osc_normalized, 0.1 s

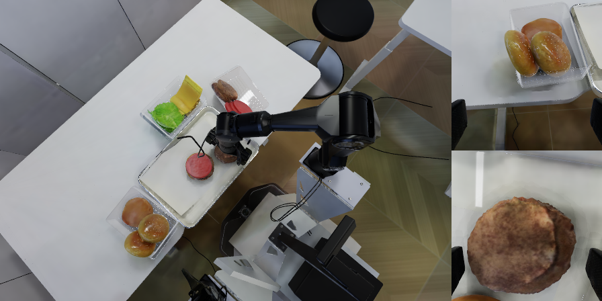R 256 -88 35, -1 0 -100, -99 -16 1, 99. L 94 293 155, 80 4 -60, 0 -100 -7, 100. Camera 143 42 745, 16 -17 -97, -73 -68 0

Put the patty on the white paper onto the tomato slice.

[0.000, 0.001, -0.019, 0.000, 0.000, 0.000, -1.00, 0.000, 0.000, 0.000, 0.000, 0.000, 0.000, -1.00]
